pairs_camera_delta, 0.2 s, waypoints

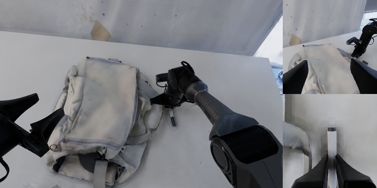R 112 48 703, -1 46 89, 99 -14 8, 12. L -208 28 379, 48 -54 70, 87 42 -27, 70. Camera 640, 0 -54 -84

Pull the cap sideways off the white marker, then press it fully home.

R: position x=+2 y=-4 z=-3 rotation rx=+0.2 ry=-0.1 rz=+1.5 grip=-12 | L: rotation rx=+0.0 ry=+0.0 rz=-0.1 grip=-1
